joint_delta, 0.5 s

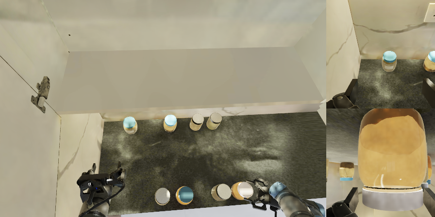R joints -139 -106 -128 -84 150 -324, 275 -445 103, 40 85 -33, -91 42 0, 87. L joints -64 -35 -135 -45 69 14, 371 203 419, 84 1 -55, 1 -100 0, 87. Camera 194 27 1109, 51 -7 -86, -7 -100 3

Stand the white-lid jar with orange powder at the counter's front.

R487518606364491484501
